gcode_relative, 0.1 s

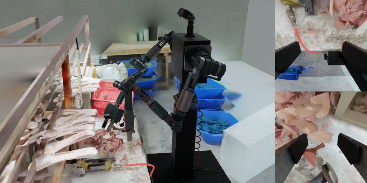R 549 132 37, 47 29 -83, 45 -89 -6, 59. L 421 416 134, -1 1 -100, -1 -100 -1, 80. Camera 516 1775 882, -10 -93 -34, -99 10 0

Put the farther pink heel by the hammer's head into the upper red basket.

T1 G91 G1 X0.4 Y0.6 Z-1.9 A0.0 B0.0 C0.0 S59.3
